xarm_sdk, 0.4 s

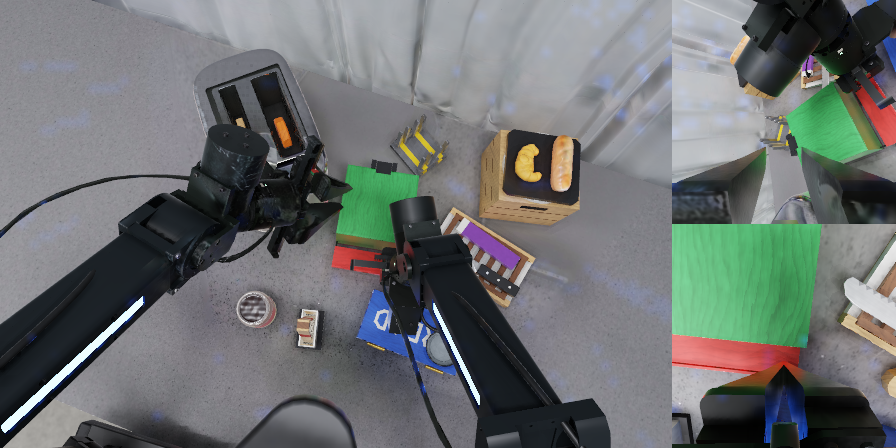R 392 -64 42, 10 9 -99, 19 -98 -7, 0. L 428 49 232, 47 -63 -61, -67 20 -72, 30. Camera 245 5 797, 25 7 -97, 27 -96 0
right.set_servo_cartesian([392.5, -64.0, 41.6, -176.2, -6.6, 10.7])
right.set_gripper_position(0)
left.set_servo_cartesian([427.7, 49.4, 232.3, -130.5, -19.3, -127.7])
left.set_gripper_position(305)

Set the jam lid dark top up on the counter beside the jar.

right.set_servo_cartesian([377.8, -91.5, 84.9, -177.8, -10.5, 8.6])
left.set_servo_cartesian([414.4, 45.4, 242.7, -119.2, -7.5, -137.6])
left.set_gripper_position(757)
